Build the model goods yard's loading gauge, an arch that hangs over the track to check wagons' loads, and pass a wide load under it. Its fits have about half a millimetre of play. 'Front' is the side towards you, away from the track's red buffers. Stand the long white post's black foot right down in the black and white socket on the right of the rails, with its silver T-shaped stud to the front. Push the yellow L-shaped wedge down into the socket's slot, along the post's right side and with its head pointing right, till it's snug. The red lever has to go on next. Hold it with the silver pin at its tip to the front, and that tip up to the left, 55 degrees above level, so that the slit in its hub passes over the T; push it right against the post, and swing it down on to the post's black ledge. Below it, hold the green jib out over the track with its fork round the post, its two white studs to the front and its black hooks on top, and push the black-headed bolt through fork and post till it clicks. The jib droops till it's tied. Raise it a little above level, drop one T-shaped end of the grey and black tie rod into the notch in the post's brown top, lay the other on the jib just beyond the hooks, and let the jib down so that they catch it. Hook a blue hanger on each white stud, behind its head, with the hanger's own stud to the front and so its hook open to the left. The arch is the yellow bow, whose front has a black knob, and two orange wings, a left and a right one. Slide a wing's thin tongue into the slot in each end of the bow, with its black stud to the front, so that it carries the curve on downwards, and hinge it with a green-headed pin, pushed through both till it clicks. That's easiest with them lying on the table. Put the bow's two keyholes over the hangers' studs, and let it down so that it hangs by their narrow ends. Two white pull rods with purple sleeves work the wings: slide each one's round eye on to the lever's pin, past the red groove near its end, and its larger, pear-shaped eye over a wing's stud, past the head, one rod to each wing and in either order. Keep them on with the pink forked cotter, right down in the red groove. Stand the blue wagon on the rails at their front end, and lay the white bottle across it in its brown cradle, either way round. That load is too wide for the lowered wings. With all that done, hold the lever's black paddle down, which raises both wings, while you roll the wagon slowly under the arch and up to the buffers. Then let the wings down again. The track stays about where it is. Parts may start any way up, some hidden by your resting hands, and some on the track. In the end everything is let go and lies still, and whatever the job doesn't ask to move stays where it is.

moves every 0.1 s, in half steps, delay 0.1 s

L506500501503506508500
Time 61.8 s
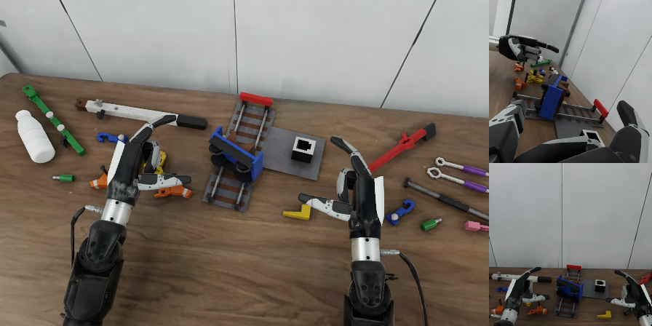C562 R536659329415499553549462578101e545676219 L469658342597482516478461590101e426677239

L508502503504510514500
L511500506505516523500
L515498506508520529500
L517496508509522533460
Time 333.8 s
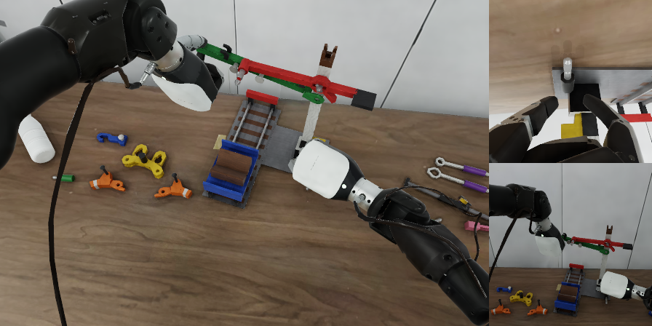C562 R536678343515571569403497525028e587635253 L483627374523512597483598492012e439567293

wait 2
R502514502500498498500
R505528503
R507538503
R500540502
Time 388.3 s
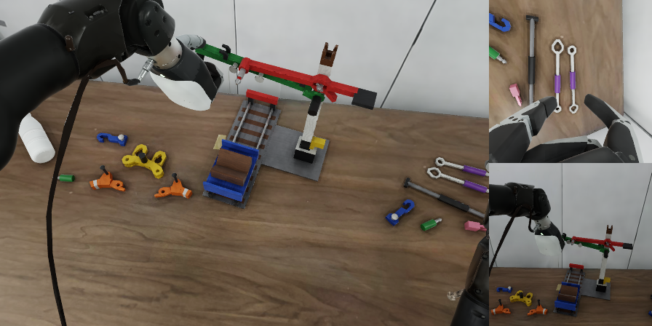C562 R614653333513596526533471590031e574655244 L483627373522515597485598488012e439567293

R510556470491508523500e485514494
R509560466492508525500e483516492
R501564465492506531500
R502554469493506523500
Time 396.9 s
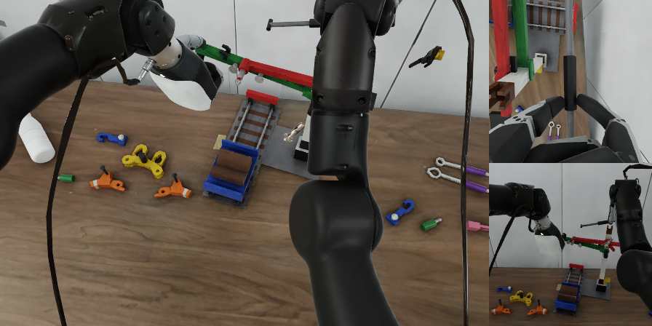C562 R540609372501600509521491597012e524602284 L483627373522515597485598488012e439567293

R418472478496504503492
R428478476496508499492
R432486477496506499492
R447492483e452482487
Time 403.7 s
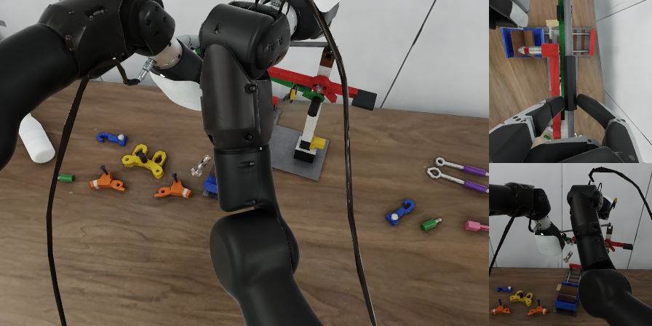C562 R517611362505599509531490595012e503608278 L483627373522515596485598488012e439567293

hold
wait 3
R500506498
R502508498
R502508498e502506500 Le500500500
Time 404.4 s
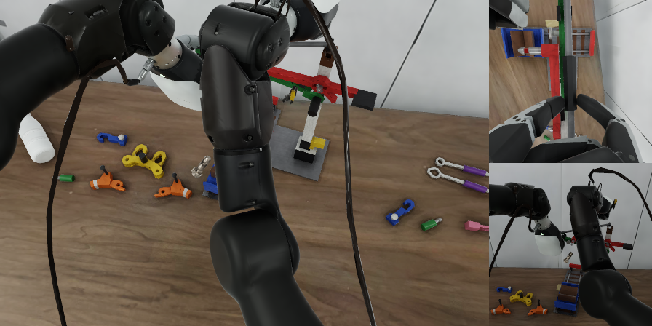C562 R517611362505599509531490595012e503608278 L483627373522515596485598488012e439567293

R501512496499500504492
R499516496497500507492
R499520496497500507492
R499522494497500507492
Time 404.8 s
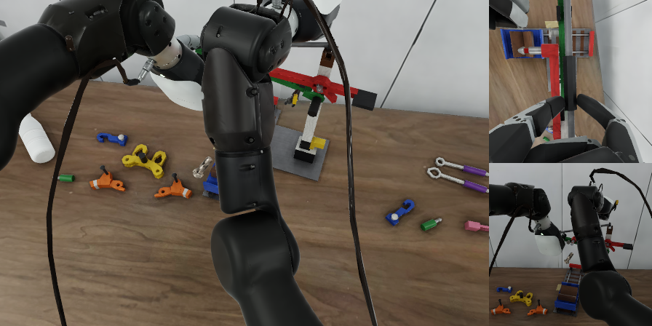C562 R517611362504599510531489594012e503609278 L483627373522515596485598488012e439567293

R501522496497500505492e502512498 Le500500500
R501526496495500505492
R499528494495500505492
R499526494495500505492
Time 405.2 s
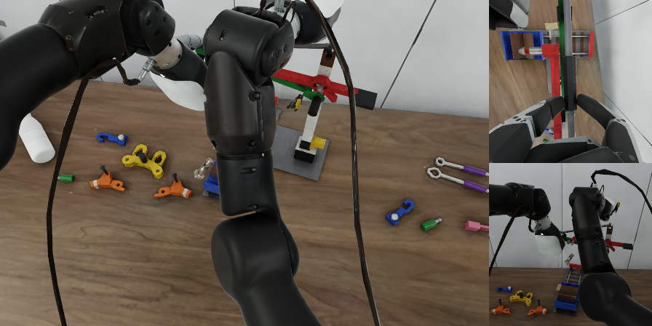C562 R517612361502599510532490594012e503610278 L483627373522515596485598488012e439567293

R502514498
R500506498
R500504498
R500504498
R500506498
R500504498
R500504500
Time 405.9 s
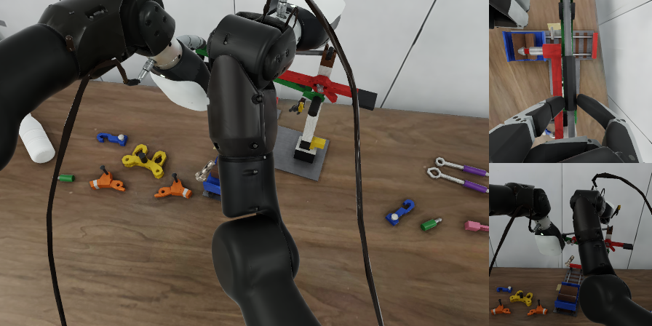C562 R517615361501600509532491594012e503611277 L483627373522515596485598488012e439567293

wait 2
R498502500498500500527
R498502500498500500527
R496502501500500500516
R498494502502500500505
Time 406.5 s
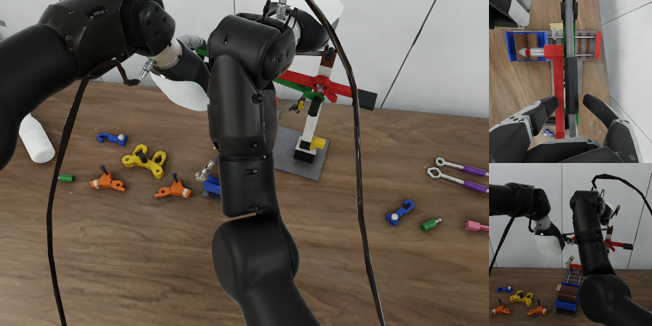C562 R517616361500600507532494595029e503611277 L483627373522515596485598488012e439567293

R498486500
R498476500
R500460498
R500446498
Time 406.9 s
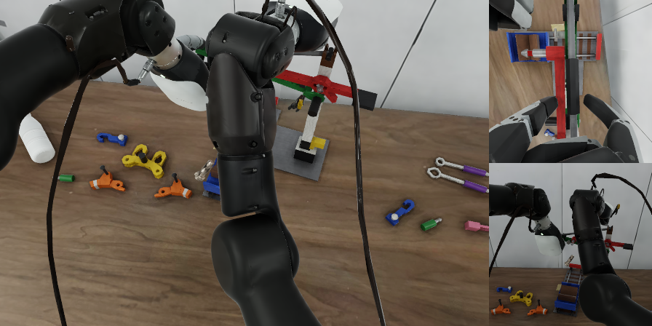C562 R516614360499600506532495595029e503609278 L483627373522515596485598488012e439567293

R502438500
R500438498
R520454511506496499500
R542470526508492499500
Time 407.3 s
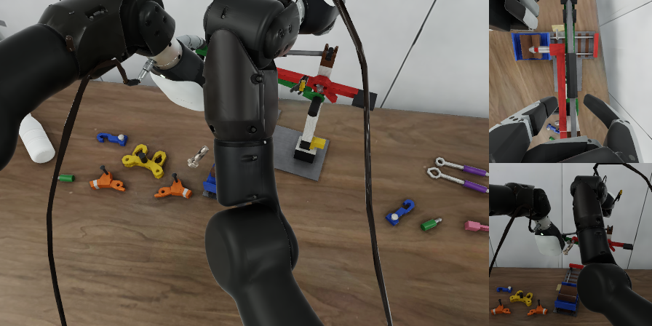C562 R517606360500600507532493595029e503604278 L483627373522515596485598488012e439567293

R567478533510494497500
R582482533509496495500
R575484528510496497500
R574490524512498496500
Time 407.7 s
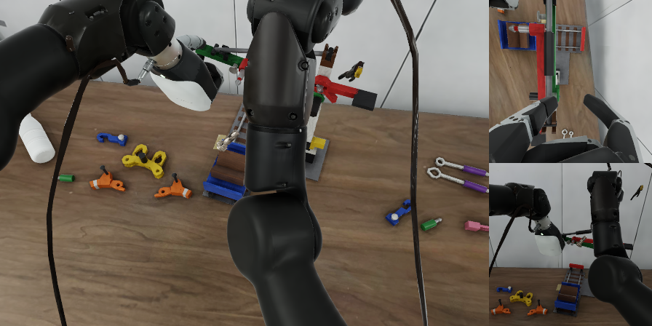C562 R529603366501599512526488596029e510603281 L483627373522515596485598488012e439567293

R578496519514498496500
R577500517513498494500
R580510511516498496500
R580518507518498495500e528548498
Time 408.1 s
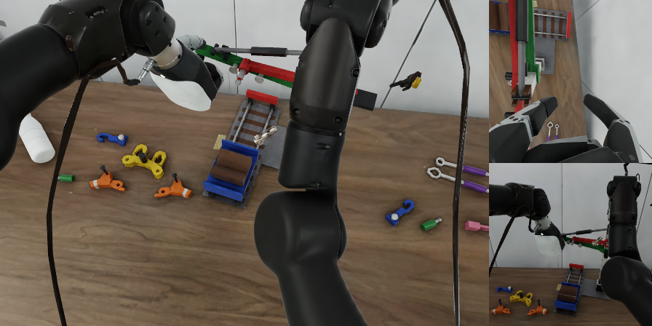C562 R542603370502598521522479595029e517607282 L483627373522515596485598488012e439567293

R579524503518500495500e528550496
R576528495518498497500
R577530489520498495500
R581530484520500495500
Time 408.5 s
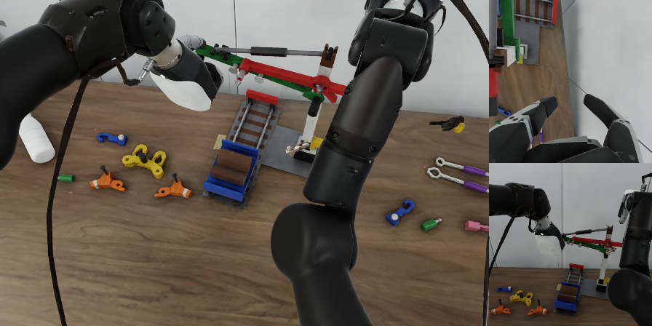C562 R555607369503594533518467592029e523618281 L483627373522515596485598488012e439567293

R577534475521498495500
R574534467523494493500e566592468
R570534466519496493500e574588465
R572540453518496487500
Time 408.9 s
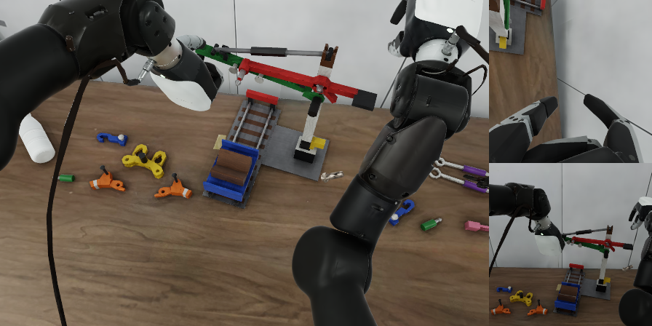C562 R564612366501589546514454588029e530630277 L483627373522515596485598488012e439567293

R559538445523490489500
R547534449519492491500
R541542446516494496500e562578437
R530542439520490497500e567584422
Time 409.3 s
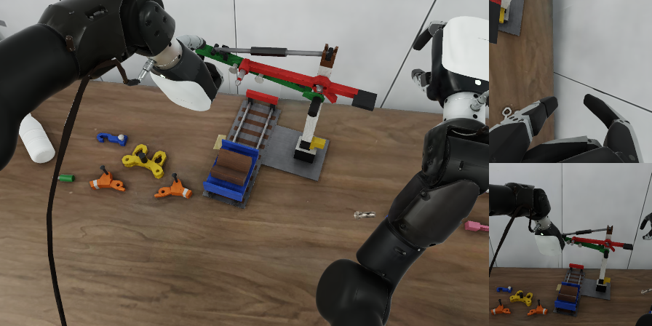C562 R572617357500581559505441581029e539644269 L483627373522515596485598488012e439567293

R530546441515492492500
R524560444512494496500
R514560445512494502500
R508556446515494504500e534560412
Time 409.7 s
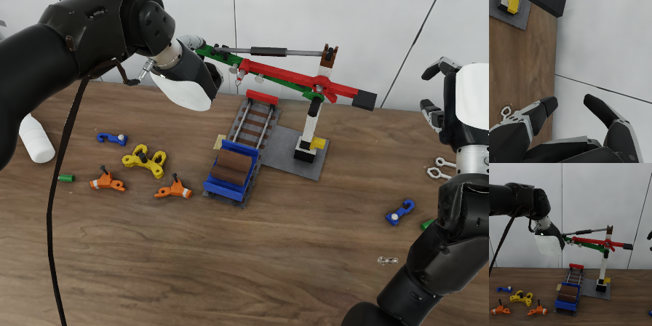C562 R576625346496573568499432573029e548658255 L483627373522515596485598488012e439567293

R507560449513494506500e539558405
R507564452506496501500
R506556459504496501500
R499540468507496503500e523526436
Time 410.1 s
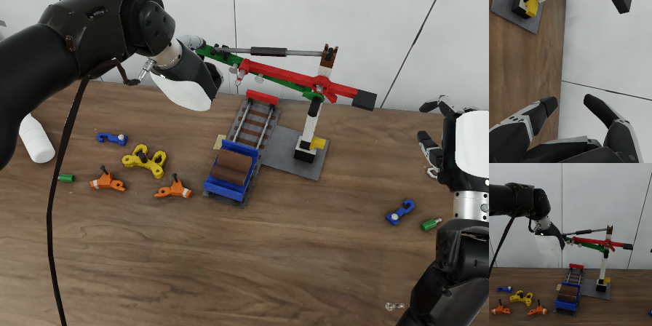C562 R577635337490566574499425567029e552667241 L483627373522515596485598488012e439567293

R499522480506498501500e531516451
R502522484502498500500
R498518484504498501500
R498514486
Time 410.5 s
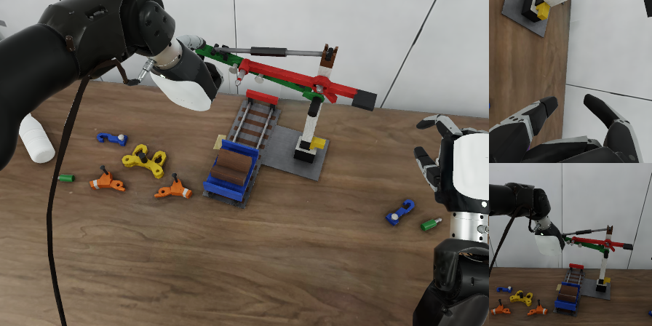C562 R577639332488563577500422563029e556670231 L483627373522515596485598488012e439567293

R496512488502498502500e535504463
R494508489504496501500e543500459
R498516488
R498514488502498500500
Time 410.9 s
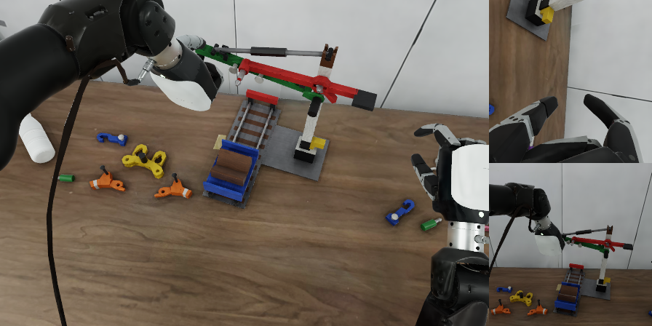C562 R577642330486561578499421562030e560671226 L483627373522515596485598488012e439567293

R497508492e523498476
R499502496e522496483
hold
hold
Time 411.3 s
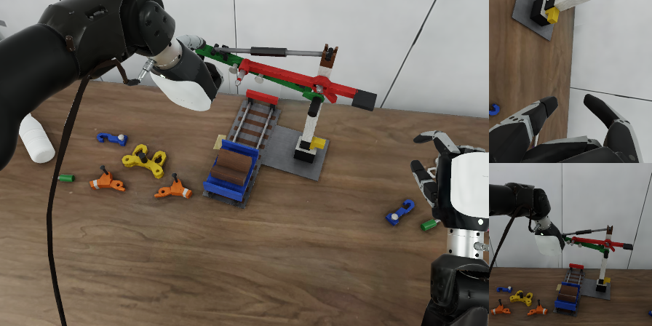C562 R576643329485561578499421562030e562671223 L483627373522515596485598488012e439567293

R498496502
R498494502
R498496502
hold
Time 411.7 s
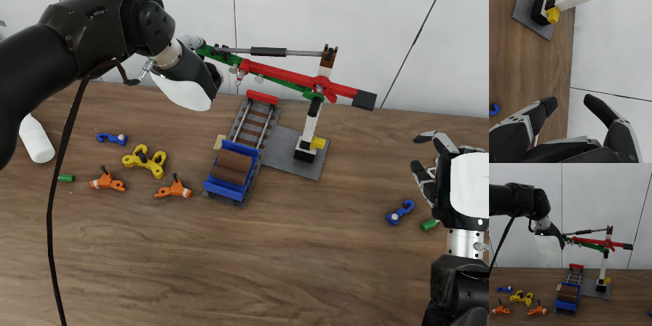C562 R576643329485561578499421561030e562671223 L483627373522515596485598488012e439567293

L500504500500500498491
L502510498497500494491
L500514498497500492491
L498514500497500492491
L498514500497500492491
L498516500497500492491
L498516500497500492491
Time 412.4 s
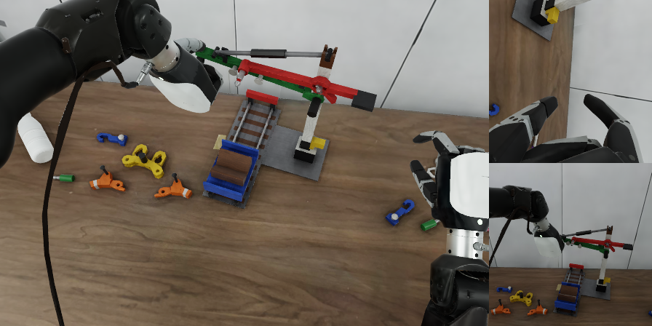C562 R576643329485561578499421561030e562671223 L483630373523515596488598487012e437569294

L498516500497500492491
L498516500497498490491
L498516500497498490491
L498516500497500492491
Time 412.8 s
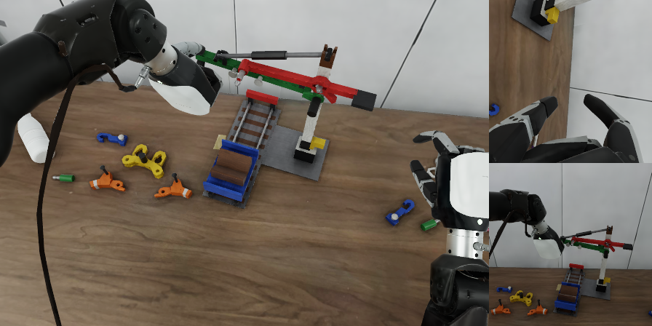C562 R576643329485561578499421561030e562671223 L482632373523516596492599486012e436571294

L498514500497500492491
L498514500497498492491
L498514500497498490491
L498514500497500492491
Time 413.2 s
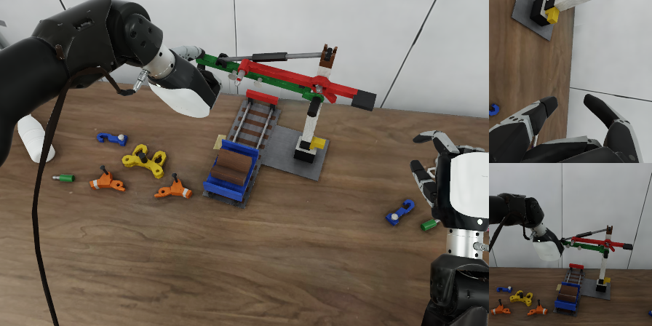C562 R576643329485560578499421561030e562671223 L482634374524516596496599484012e434573295

L498514500497500492491
L500508500
L500504500
hold
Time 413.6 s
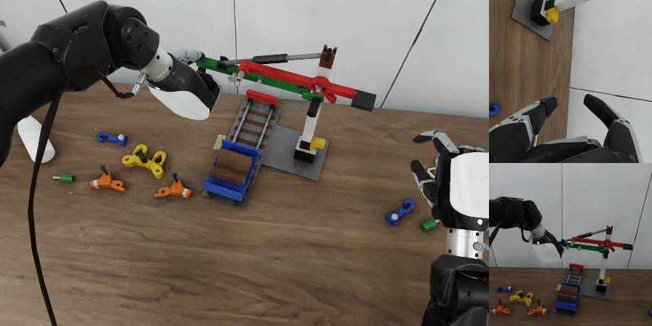C562 R576643329485560578499421561030e562671223 L482636374524517596499599483012e433574295

hold
L502502500500500498527
L502502500500500498527
L502500498500500500517
L504500497500500500505
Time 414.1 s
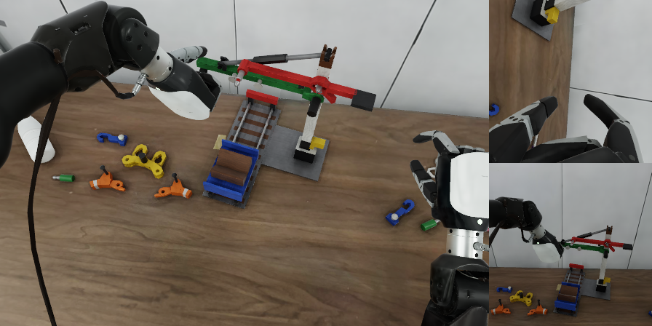C562 R576643329485560578499421561030e562671223 L482636374524516596499599483028e433574295

L501498492
L500500486
L496496474498502502500
L493492467
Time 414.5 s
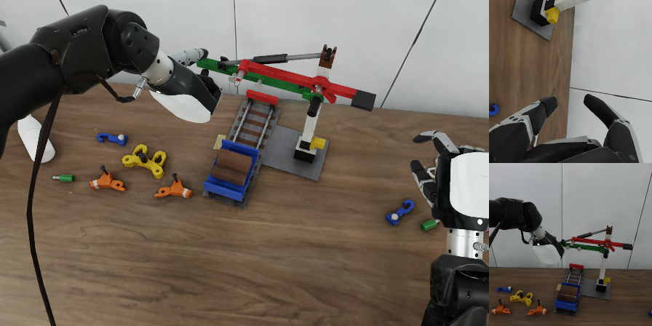C562 R576643329485560578499421561030e562671223 L483636371525517595500599483029e431572295

L491490463
L489490463
L486490474501502492500
L484488484499502482500
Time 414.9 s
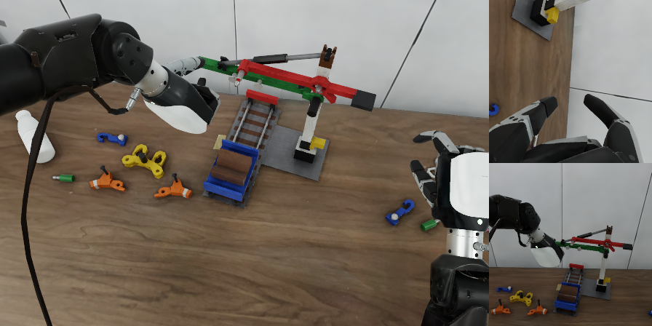C562 R576643329485560578499421561030e562671223 L482635366526516595501599483029e427568293

L476486487498502472500
L474486486497502466500
L471490482495500462500
L469492482494498460500
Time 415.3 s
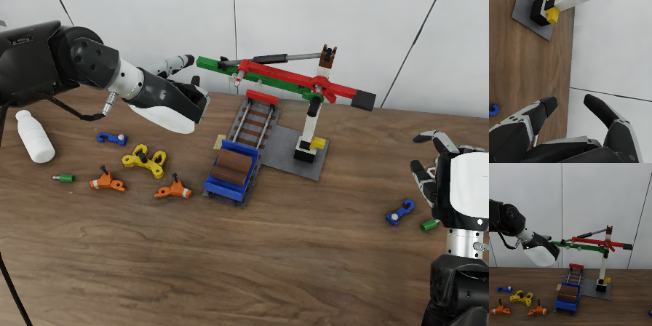C562 R576643329485560578499421561030e562671223 L478630363530511595520597483029e415568292

L469492482494496460509
L471494482492494461509e417552486
L473494482493494463506e419560485
L473494484490492461500
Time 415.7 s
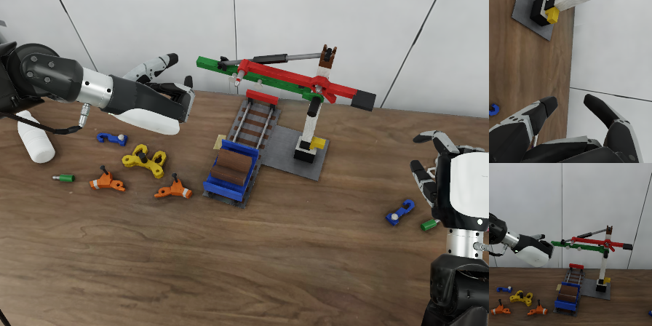C562 R576643329485560578499421561030e562671223 L474626360530506595546587480034e401574289

L472502486490492461500
L474508488490492461500
L474518490489490463500e449574483
L475524492487488466500e453582483
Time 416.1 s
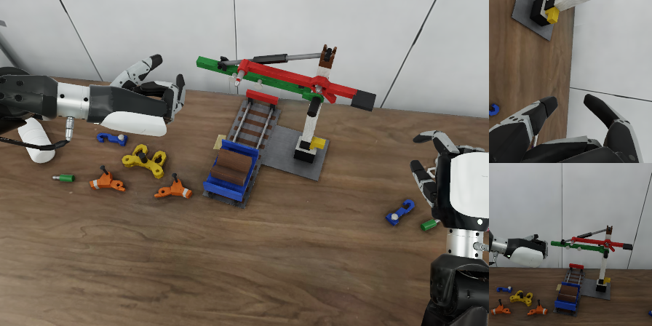C562 R576643329485560578499421561030e562671223 L470624359526503596568570479034e391584287

L475526494487486464500
L475532494485486466500
L479534493485486466500
L481530495485484466500e475578479
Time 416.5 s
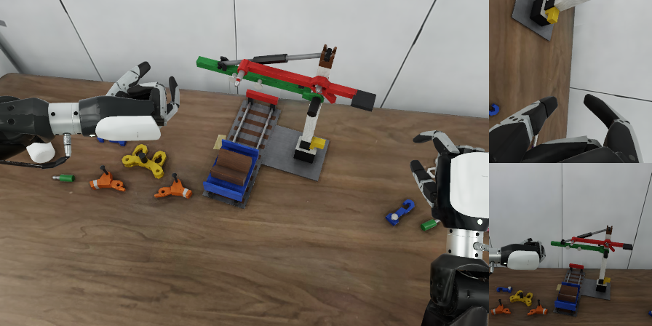C562 R576643329485560578499421561030e562671223 L465626359518505598585550482034e384597284

L481530493483484468500e476582475
L479530493483484466500
L479532493481482468500
L481530495481482468500
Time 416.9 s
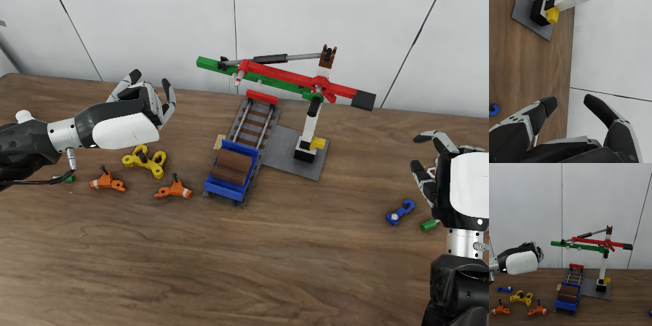C562 R576643329485560578499421561030e562671223 L460630359506513599597524491034e380611279

L489526492481484468500e492568475
L489526492481484468500e494568473
L488530490479484469500
L489530492478482471500
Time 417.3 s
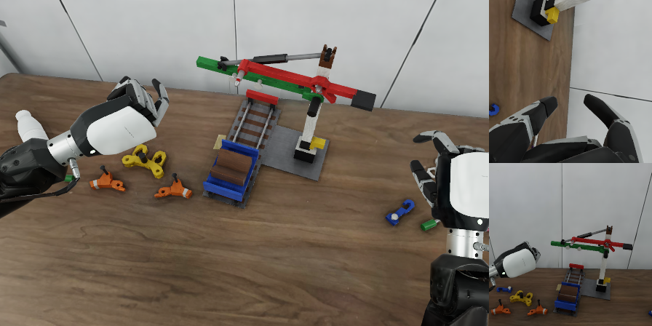C562 R576643329485560578499421561030e562671223 L456632360499522597600505500034e379620275

L491526491480482471500
L495520491482482470500e506564473
L495522491480482471500e508566473
L491524491476482471500
